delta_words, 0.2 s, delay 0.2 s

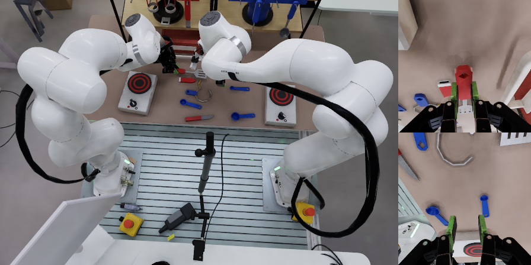R 111 1007 626, 18 98 -3, 17 0 98, 37. L -101 1090 741, 38 93 2, 12 -7 99, 22. Camera 1130, 1 93 36, 100 -1 0

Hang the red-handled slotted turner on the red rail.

R tipaway 0 close 1 L left 29 up 76 near 29 tipaway 5 cw 19 tipleft 7 close 22
